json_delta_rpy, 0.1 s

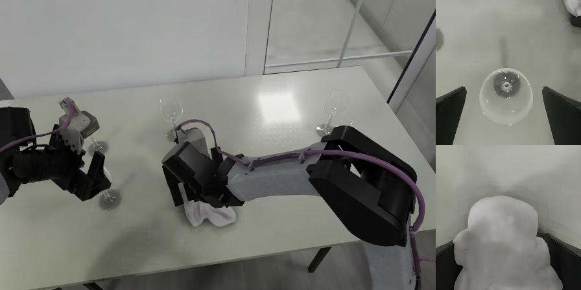R 310 52 19, 68 24 -69, 33 -94 0, 87. L 290 269 122, 57 -49 -67, -65 -76 1, 87. Camera -109 5 711, 62 -1 -79, -5 -100 -2

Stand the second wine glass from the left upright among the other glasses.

{}
